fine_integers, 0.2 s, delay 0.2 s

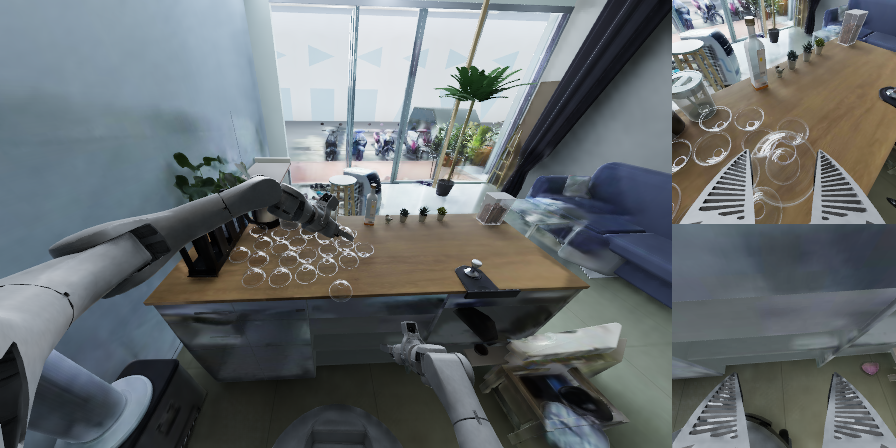R 436 -232 -193, 50 -1 -87, -2 -100 0, 119. L 679 3 194, 55 -45 -70, -63 -77 0, 85. Base. Camera 50 23 657, 84 1 -55, 2 -100 1
43601,-23186,-19289,30281,-334,8113,11909,67920,286,19438,25208,-9008,10550,8518,0,0,0

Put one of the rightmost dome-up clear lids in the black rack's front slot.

43604,-23187,-19298,30281,-335,8110,11909,74652,23284,22462,27104,-5445,11286,8540,13,-31,-63
